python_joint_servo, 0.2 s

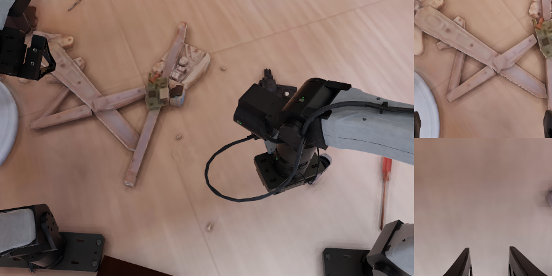R joints 55 84 58 -66 0 32, 133 -122 87, -3 -4 -100, 39 -92 2, 31. L joints 13 69 76 -70 11 21, 269 339 249, 48 -9 -87, -18 -98 0, 97. Camera -115 6 709, 48 2 -88, 6 -100 0
right.servo_j([0.954, 1.473, 1.007, -1.146, -0.001, 0.559])
right.gripper.move(0.031)
left.servo_j([0.221, 1.199, 1.332, -1.229, 0.191, 0.358])
left.gripper.move(0.097)

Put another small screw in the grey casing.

right.servo_j([1.095, 1.554, 1.070, -1.103, -0.007, 1.004])
right.gripper.move(0.032)
left.gripper.move(0.098)
